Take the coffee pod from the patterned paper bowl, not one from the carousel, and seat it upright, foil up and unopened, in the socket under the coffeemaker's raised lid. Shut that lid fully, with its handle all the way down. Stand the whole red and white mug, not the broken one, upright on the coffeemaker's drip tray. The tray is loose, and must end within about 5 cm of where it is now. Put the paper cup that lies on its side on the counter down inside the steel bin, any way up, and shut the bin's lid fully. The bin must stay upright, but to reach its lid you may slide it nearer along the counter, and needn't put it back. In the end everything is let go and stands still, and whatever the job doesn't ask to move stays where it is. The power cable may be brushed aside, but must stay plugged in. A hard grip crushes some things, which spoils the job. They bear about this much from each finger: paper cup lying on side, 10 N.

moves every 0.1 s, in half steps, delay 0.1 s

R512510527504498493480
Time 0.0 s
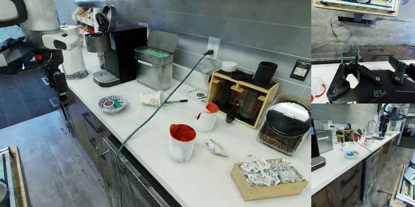C532 R421578379487599507435487575088e334492302

R523520552507496485480
R532530577511494480482
R524528567510494484492
R527530572512494484500
R531530579514496483500
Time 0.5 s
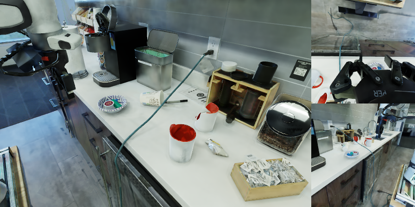C532 R425581387497599511431490572068e336491304

R535532590515494481500
R524528573511496486500
R526532576511496486500
R529534579512496484500
R533538588515496481500
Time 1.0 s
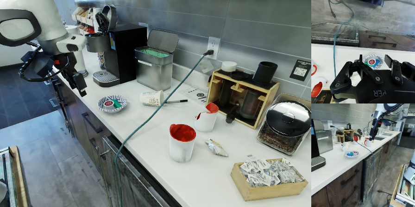C532 R431586401509598518427494568068e343487309

R525532569511496486500
R523542569511498488500
R527548572511498488500
R528552574511498486500
R521548562509498490500
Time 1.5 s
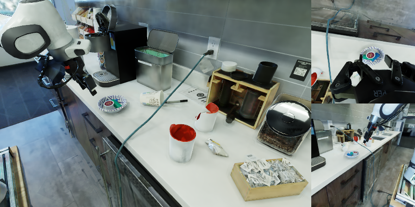C532 R436592412518595524424498565068e350484317

R518546555508500494500
R517540549508500494500
R518534545508500494500
R517530541505500495500
R514526538505500495500
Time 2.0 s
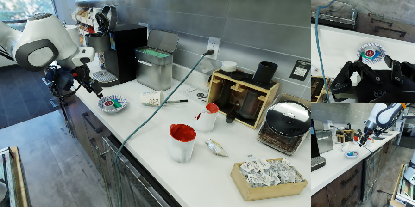C532 R439600420522593528422500563068e358483326

R515520534505502497500
R513514532505502497500
R514512528
R514512528503500495500
R515512526
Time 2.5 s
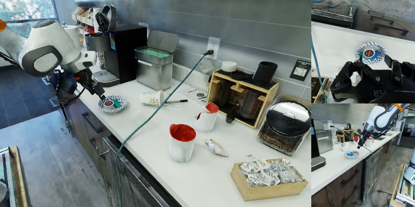C532 R440604423524592530422500563068e362483331

R513510522
R515506516
R516502512
R514498511
R512498509
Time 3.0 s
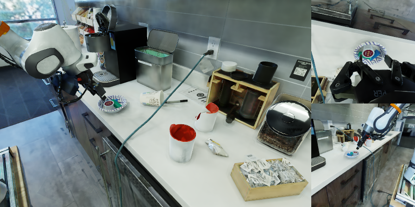C532 R440606425524592531422500562068e364483333

R510498509
R507500506
R503500503
hold
hold
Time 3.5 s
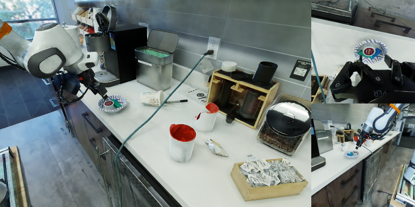C532 R442605426526592531422500563068e366483335

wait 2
R511526507
R521552515
R521558515
R526570520
R529574525
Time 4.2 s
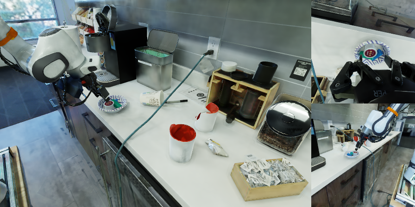C532 R443610427526591531422501563068e370484339

R527564527
R521554523
R517534516
R512518509
R509504504
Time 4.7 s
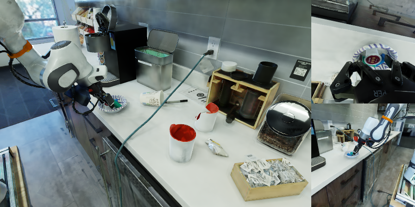C532 R447621431525592531422500563068e380487347

R504502501
hold
hold
R500500498500500500472
R500502498500500500472
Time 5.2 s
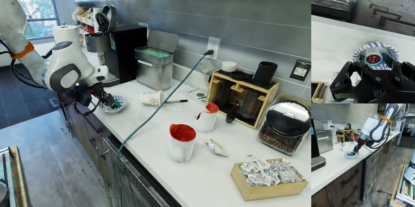C532 R447621431526592531422500563067e381487348

R498502500500500500474
R498500500500500500484
R498500500500500500490
R498500500500500500490
R492460498500500500490
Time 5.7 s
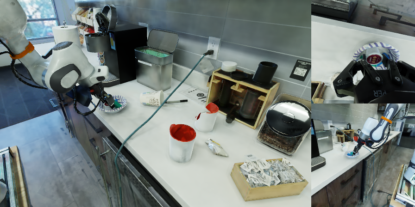C532 R448621431526592531422500563050e381487347

R484422496
R477386503
R467360509
R460354532
R454358549
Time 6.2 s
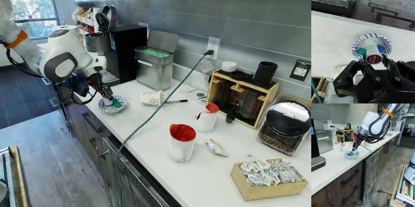C532 R446608434526591532423500564050e374485342

R452370573
R451380589
R454386600
R460390604
R463390606496500501490
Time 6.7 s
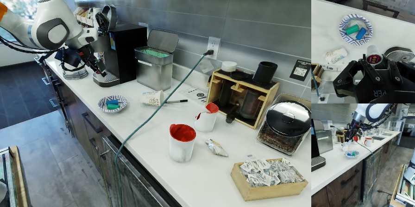C532 R437585450526591533422500562050e364483336

R467392609
R468394614
R469398618
R468398620
R470398622
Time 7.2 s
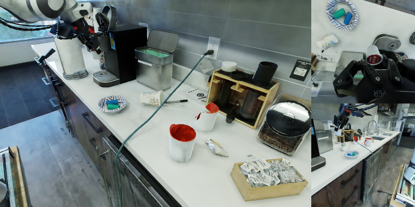C532 R430564470526591533422500562050e366484341

R469398624495500503490
R469398624
R471416616
R471434608
R472450602
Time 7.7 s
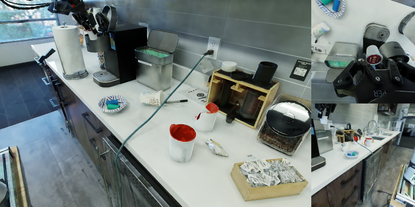C532 R423546490526591533421500562050e373487352

R483468572
R479478573
R476484577
R469484583
R472486569
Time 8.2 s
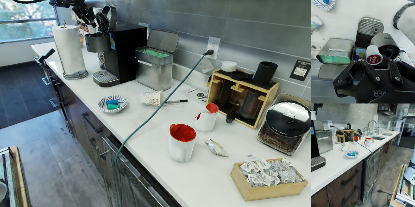C532 R418542505526591532421501562050e378493364

R475488564
R481490555
R484488550
R486488544
R488488536
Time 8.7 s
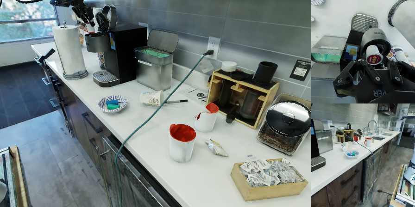C532 R413542516525591532421500561050e380500375

R491488529
R495488521
R496486518
R496486516
R494486515
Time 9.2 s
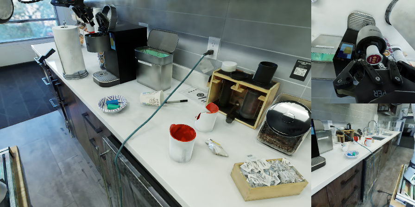C532 R411543521525591532421500561050e380505382

R497486512
R499486506
R502486500
R503486497
R504486493
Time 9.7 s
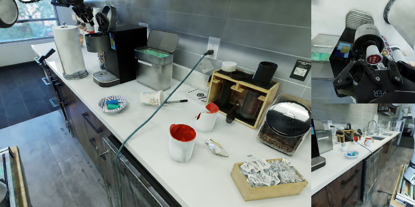C532 R410543524525591532421500561050e380508385

R504486493
R501488494
R501492496
hold
hold
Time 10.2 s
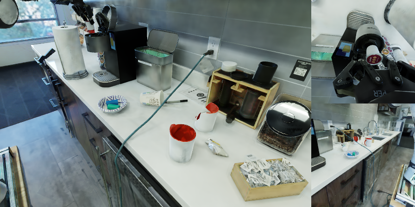C532 R410541523525592531422500562050e380508385

hold
hold
hold
hold
hold
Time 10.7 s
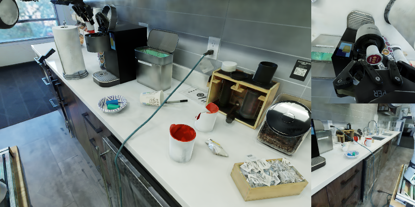C532 R410541523525592531422501562050e380509385

R512510511500498502490
R524522522499498504490
R526530522
R522536521
R513540515
R506540512
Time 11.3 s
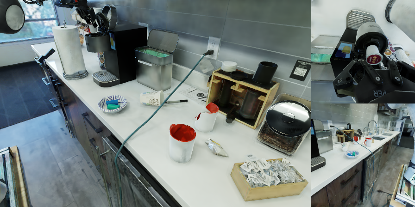C532 R414546525524592530423500564050e381512388

R502538509
R503540505
R504538501
R504534499
R505522495
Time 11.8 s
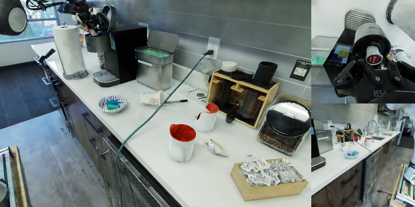C532 R414553527524593530422500562050e382513389

R503512495
R504504493
R504500493
R504500493502498500514
R502500492502498500514
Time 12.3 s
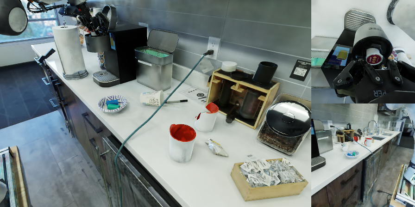C532 R414555528523593530422500562050e382513389

R492476482500498500514
R478450472500498500507
R475434457506498501500
R474432445510498500500
R484446429518498500500
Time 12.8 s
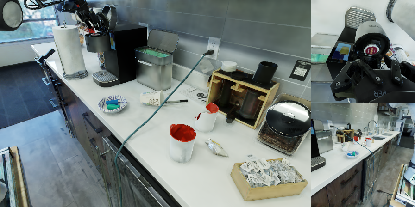C532 R414548526525591534421499561064e381509384

R494464421522498501500
R498484418522500501500
R496500429514502501500
R492506437512500501500
R487504448512500503500
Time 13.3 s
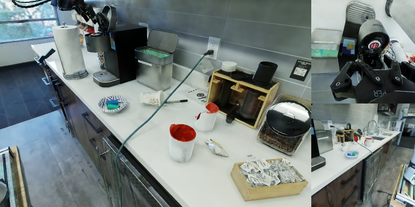C532 R415539517526584547420492560064e379495368

R488502456512500503500
R489500460510500502500
R489498467510500502500
R490496471509500504500
R491496475509498504500
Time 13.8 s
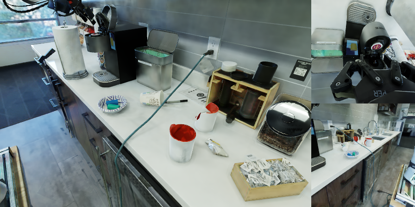C532 R415538511527581553420489559064e376490359

R493494476509498504500
R492496482506498501500
R491498488
R489500493
R490500500
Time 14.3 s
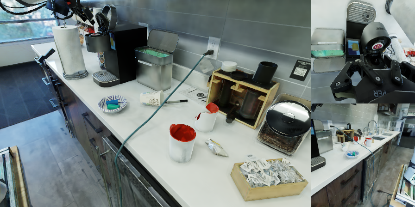C532 R416537507528578556420486559064e373488355

R491500502
R493500503
R495500503
R495498503
hold
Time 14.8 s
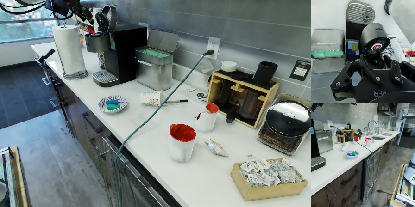C532 R415538507527578556420485558064e373488354

hold
hold
hold
hold
hold
R524494501509504514460
